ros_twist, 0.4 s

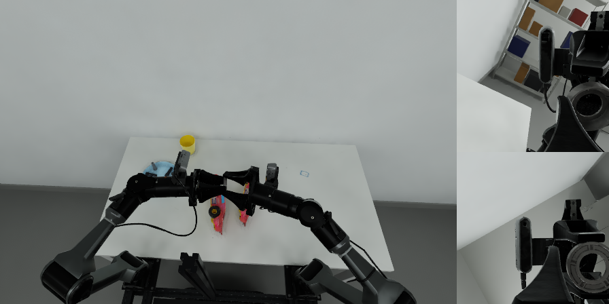R 171 -21 429, 36 92 -17, -47 2 -88, 55. L 168 -1 432, 8 -100 0, -89 -7 46, 37. Camera -134 -39 1023, 57 3 -82, 5 -100 -1

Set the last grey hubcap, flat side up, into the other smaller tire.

right_twist: {linear: {x: 0.005, y: 0.005, z: -0.005}, angular: {x: -0.02, y: 0.03, z: 0.00}}
right_gripper: {position: 0.026}
left_twist: {linear: {x: 0.000, y: 0.000, z: 0.000}, angular: {x: 0.00, y: 0.00, z: 0.00}}
left_gripper: {position: 0.026}
